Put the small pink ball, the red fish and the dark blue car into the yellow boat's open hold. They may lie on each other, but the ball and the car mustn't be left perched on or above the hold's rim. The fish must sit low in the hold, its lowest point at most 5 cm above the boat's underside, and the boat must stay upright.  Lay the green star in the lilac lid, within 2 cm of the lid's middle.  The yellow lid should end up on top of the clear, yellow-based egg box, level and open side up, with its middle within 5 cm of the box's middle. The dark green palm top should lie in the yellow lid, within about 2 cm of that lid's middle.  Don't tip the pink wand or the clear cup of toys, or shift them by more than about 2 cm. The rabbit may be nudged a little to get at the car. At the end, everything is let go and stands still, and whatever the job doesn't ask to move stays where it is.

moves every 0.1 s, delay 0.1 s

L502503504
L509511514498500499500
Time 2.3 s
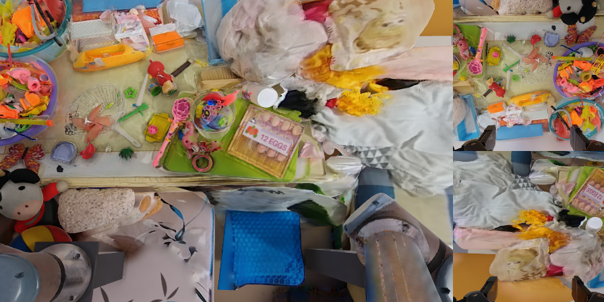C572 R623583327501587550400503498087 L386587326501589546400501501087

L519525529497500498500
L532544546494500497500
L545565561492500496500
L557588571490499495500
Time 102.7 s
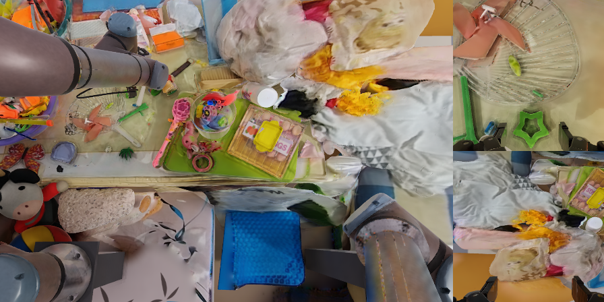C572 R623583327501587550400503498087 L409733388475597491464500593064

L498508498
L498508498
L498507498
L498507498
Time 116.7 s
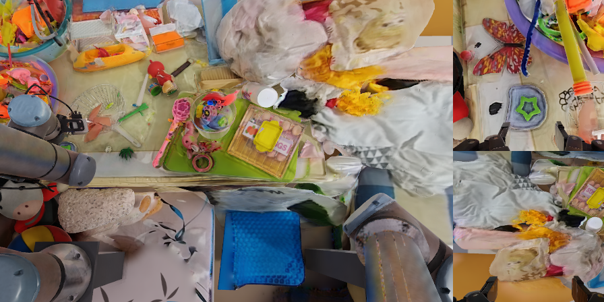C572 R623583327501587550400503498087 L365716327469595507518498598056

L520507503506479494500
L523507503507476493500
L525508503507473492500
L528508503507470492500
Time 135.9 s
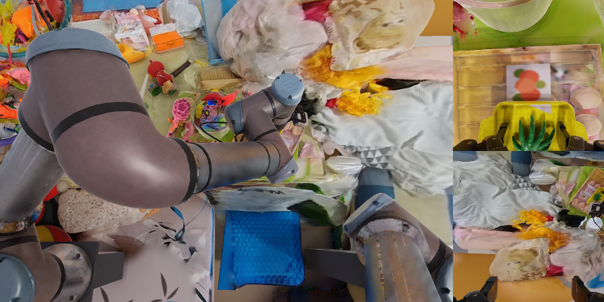C572 R623583327501587550400503498087 L538720336499600500548501588059

L501410500
L500427500
L501447500
L500469500
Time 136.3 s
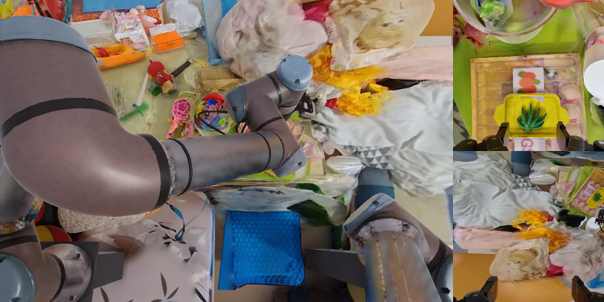C572 R623583327501587550400503498087 L538701336499600500548501588059

L500483500
L501491500
L501494500
L501497500
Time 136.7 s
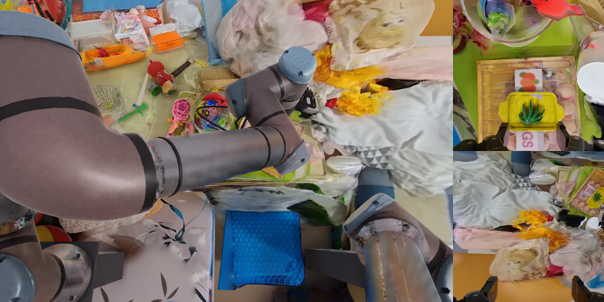C572 R623583327501587550400503498087 L538698336499600500548501588059

hold
hold
hold
hold
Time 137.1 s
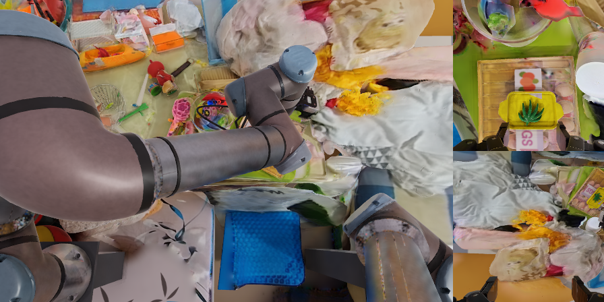C572 R623583327501587550400503498087 L538697336500600500548500588059

hold
hold
hold
hold
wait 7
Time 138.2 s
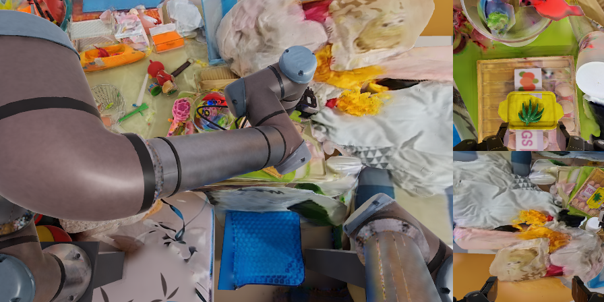C572 R623583327501587550400503498087 L538697336500600500548500588059

done
